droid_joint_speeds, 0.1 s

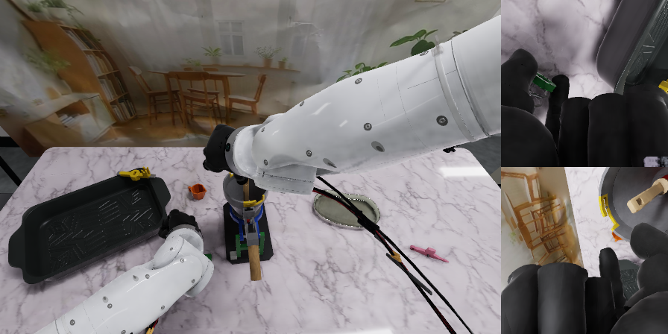R joints 36 -79 -52 -106 -5 20 1, 485 23 274, 18 -17 -97, -73 -68 -1, 25, tips -17 -131 186, -2 -167 194, -24 -135 99, -2 -129 88, 10 -129 84. L joints 72 -64 -37 -90 103 22 -58, 445 185 16, -9 22 -97, 96 27 -3, 23, tips -13 139 197, -1 165 187, -23 135 90, -9 132 79, 7 126 76. Camera 96 -11 705, 68 0 -73, 0 -100 1

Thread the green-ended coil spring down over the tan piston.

[-0.03, 0.15, -0.20, -0.13, -0.57, -0.04, -0.63, 0.59, 0.000, 0.000, 0.000, -0.005, -0.009, 0.004, 0.000, 0.000, 0.000, 0.000, 0.000, 0.000, 0.000, 0.000, 0.000, -0.02, 0.21, -0.15, -0.46, -0.29, -0.22, -0.04, 0.93, 0.000, 0.000, 0.000, 0.000, 0.000, 0.000, 0.000, 0.000, 0.000, 0.000, 0.000, 0.000, 0.000, 0.000, 0.000]
